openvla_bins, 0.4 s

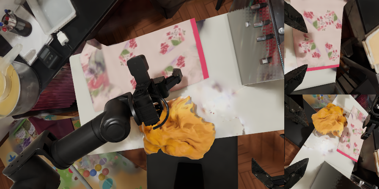R 340 141 550, -16 -30 94, 73 -68 -9, 95. L 76 -84 727, 25 -48 84, 89 -22 -40, 95. Camera 884, -24 1 -97

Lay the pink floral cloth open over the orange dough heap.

128 128 128 128 128 128 255 111 132 133 128 126 127 255
